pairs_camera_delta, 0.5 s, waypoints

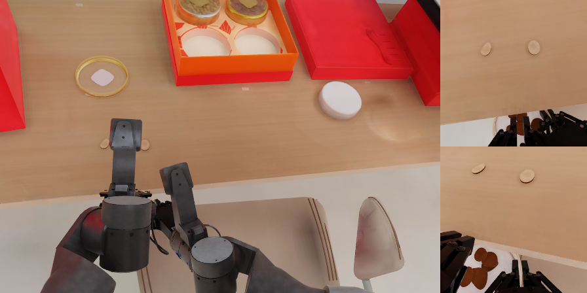R -139 123 806, -52 -27 81, 85 -22 47, 4. L -178 92 731, -19 -7 98, 98 3 19, 9. Camera 708, 18 -52 -84

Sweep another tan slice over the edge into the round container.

R: position x=+0 y=+0 z=+0 rotation rx=+0.0 ry=+0.1 rz=+0.1 grip=-4 | L: position x=+20 y=-101 z=+37 rotation rx=-2.2 ry=+6.4 rz=+10.8 grip=+1
